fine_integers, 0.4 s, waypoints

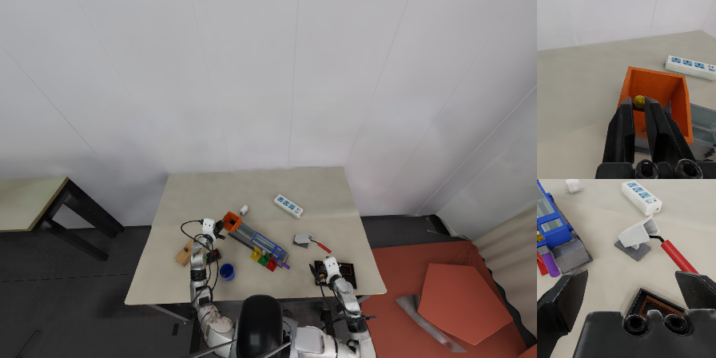R 290 -222 132, 79 38 -47, 43 -90 -1, 81. L 449 223 187, 89 -33 -31, -33 -94 6, 10. Camera -47 -39 1093, 65 4 -76, 3 -100 -3
28961,-22235,13221,-24521,-5510,-14648,8050,44941,22302,18717,23380,-3454,16698,997

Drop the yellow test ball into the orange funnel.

28952,-22236,13202,-24519,-5501,-14650,8044,47059,19623,18870,22460,-4502,17107,344
